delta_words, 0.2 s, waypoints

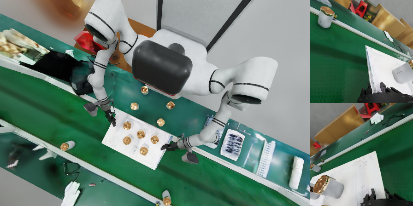R -289 800 -59, 7 66 -74, -77 51 39, 27. L 60 799 -226, -65 66 -38, -75 -52 40, 29. Camera 896, 0 99 10, 100 0 0

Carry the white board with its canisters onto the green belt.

R left 6 near 26 tipnear 1 tipright 1 close 6 L left 14 down 1 near 19 tipleft 1 close 6
